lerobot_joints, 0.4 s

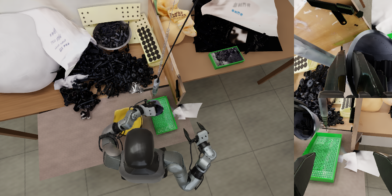R joints 21 -20 -63 -38 35 37 70, 173 -273 194, 87 40 -29, 41 -91 -3, 82. L joints -55 28 -39 -30 3 52 -32, 314 -67 186, 53 -76 -39, -76 -22 -61, 9. Camera 18 -8 1108, 34 -1 -94, 1 -100 1
{"right_j1.pos": 20.5, "right_j2.pos": -20.4, "right_j3.pos": -63.2, "right_j4.pos": -37.6, "right_j5.pos": 34.9, "right_j6.pos": 36.7, "right_j7.pos": 69.6, "right_grip.pos": 100, "left_j1.pos": -54.8, "left_j2.pos": 28.3, "left_j3.pos": -38.7, "left_j4.pos": -29.5, "left_j5.pos": 3.2, "left_j6.pos": 52.1, "left_j7.pos": -32.0, "left_grip.pos": 11}

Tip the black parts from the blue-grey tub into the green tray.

{"right_j1.pos": 20.5, "right_j2.pos": -20.4, "right_j3.pos": -63.2, "right_j4.pos": -37.6, "right_j5.pos": 34.9, "right_j6.pos": 36.7, "right_j7.pos": 69.6, "right_grip.pos": 100, "left_j1.pos": -62.4, "left_j2.pos": 19.9, "left_j3.pos": -55.7, "left_j4.pos": -16.7, "left_j5.pos": 13.5, "left_j6.pos": 47.2, "left_j7.pos": -25.2, "left_grip.pos": 0}
